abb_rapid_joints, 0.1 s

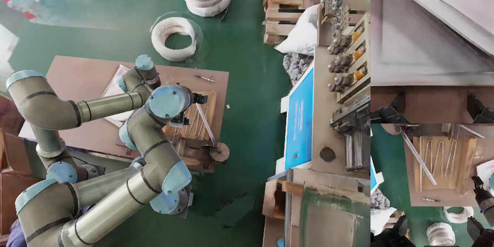R joints 45 -128 112 -95 -69 -42, 372 -288 421, 48 2 -88, -3 100 1, 88. L joints 51 -60 101 -132 -91 31, 555 -36 13, 0 0 -100, 93 37 0, 87. Camera 40 -428 1130, 30 17 -94, 20 -97 -11
T_ROB_R: MoveAbsJ [44.9,-127.7,111.6,-94.9,-69.4,-41.6], vmax, fine, tool0;
T_ROB_R: g_MoveTo 87.6;
T_ROB_L: MoveAbsJ [51.5,-59.8,101.3,-131.9,-90.8,30.5], vmax, fine, tool0;
T_ROB_L: g_MoveTo 87.2;

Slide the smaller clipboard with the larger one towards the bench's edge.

T_ROB_L: MoveAbsJ [51.8,-59.5,102.4,-133.1,-90.8,30.9], vmax, fine, tool0;
